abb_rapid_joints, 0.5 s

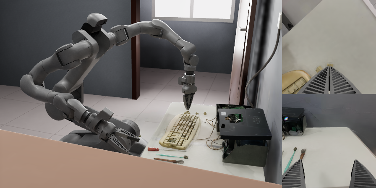R joints -115 3 31 -154 19 -26 18, 345 -358 132, 90 0 -43, 0 -100 0, 119. L joints -62 64 135 -96 105 -62 21, 448 402 37, 0 -1 -100, 61 79 -1, 0. Base. Camera 792 -1494 831, -32 88 -34, 94 34 0
T_ROB_R: MoveAbsJ [-115.1,3.5,31.5,-154.0,19.1,-26.0,18.3], vmax, fine, tool0;
T_ROB_R: g_MoveTo 119.1;
T_ROB_L: MoveAbsJ [-61.9,63.6,135.4,-95.9,105.4,-61.6,20.9], vmax, fine, tool0;
T_ROB_L: g_MoveTo 0.0;
Set_base [0.0,0.0,0.0];

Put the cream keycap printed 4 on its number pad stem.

T_ROB_L: MoveAbsJ [-60.6,63.6,135.4,-95.4,105.4,-60.5,20.3], vmax, fine, tool0;
Set_base [-0.3,0.3,0.0];
